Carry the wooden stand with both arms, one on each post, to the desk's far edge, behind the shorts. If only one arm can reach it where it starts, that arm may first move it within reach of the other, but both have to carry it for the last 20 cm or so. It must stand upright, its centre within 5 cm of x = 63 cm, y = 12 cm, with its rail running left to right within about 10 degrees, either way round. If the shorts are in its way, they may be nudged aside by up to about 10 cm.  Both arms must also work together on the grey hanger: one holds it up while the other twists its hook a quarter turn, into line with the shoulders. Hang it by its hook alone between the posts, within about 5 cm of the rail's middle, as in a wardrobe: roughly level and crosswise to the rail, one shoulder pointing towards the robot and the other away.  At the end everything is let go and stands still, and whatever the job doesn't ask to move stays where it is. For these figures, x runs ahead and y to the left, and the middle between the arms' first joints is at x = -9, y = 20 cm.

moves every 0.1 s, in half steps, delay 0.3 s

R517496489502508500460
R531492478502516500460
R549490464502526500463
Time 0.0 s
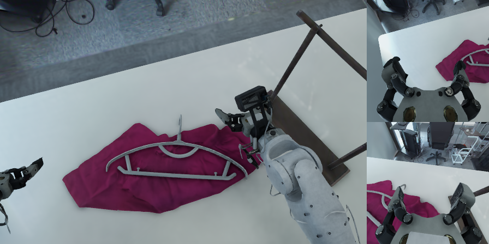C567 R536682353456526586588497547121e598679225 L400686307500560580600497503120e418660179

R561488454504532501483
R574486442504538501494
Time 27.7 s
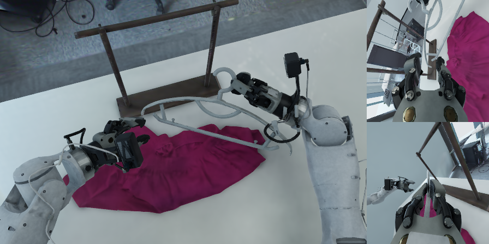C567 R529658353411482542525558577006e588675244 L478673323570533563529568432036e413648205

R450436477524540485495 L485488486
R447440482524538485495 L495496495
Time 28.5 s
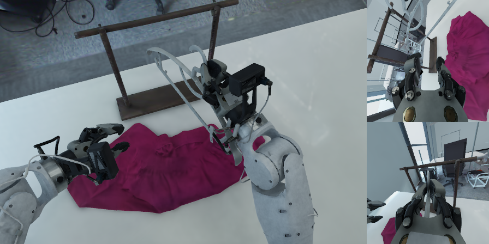C567 R511636350446481582580518557006e564679225 L470667318570533563529568433036e407644198

R449484528513518488495
R461488520508514492495
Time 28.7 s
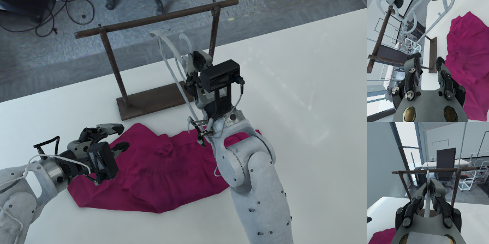C567 R504633354457477587588510546006e559677229 L470667317570532563529568433036e407644198

R477492509505506497495
R488496499e507498514 Le494492501
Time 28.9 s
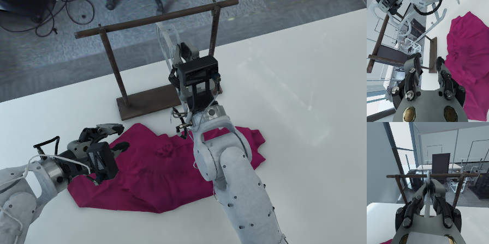C567 R499631358464474590592504538006e557675234 L470667317570532563529568433036e407644198

Re512502509 Le494492501
hold
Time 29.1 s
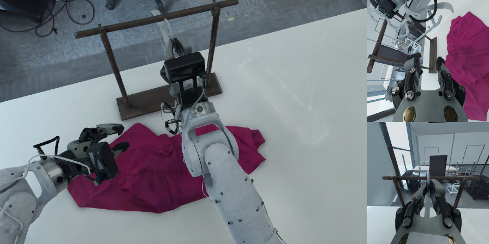C567 R496630359467473590594500534006e555674236 L470667317570532563529568433036e407644198

hold
hold
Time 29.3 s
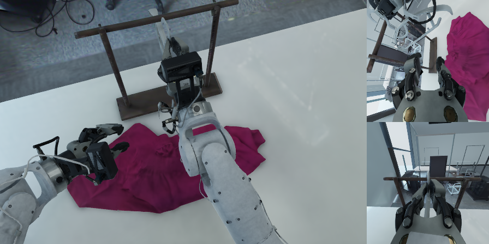C567 R495629359467472590594500534006e555674237 L470667317571532563530568432036e407644197

hold
R495500511
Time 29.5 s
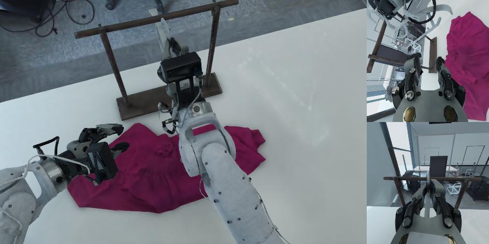C567 R495629359467472590594500535006e556674237 L470667317570532563529568432036e407644198

R491502521
R489504530
R488504534e504486540
R488508536e505484542
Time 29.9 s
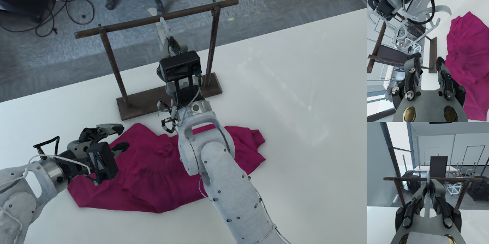C567 R494629360467472590594500535006e555673239 L470667317570532563529568433036e407644198

R486512536
R487518532
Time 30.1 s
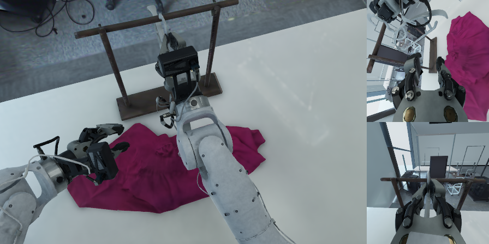C567 R493630364467473590594500535006e555672241 L470667317570532563529568433036e407643198

R492520529
R493522521
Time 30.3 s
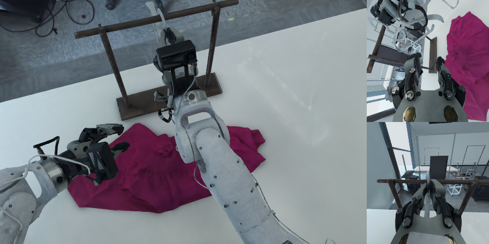C567 R492631367467472590594500535006e555671245 L470667317570532563529568433036e407643198

R495522513
R496520507e510496512
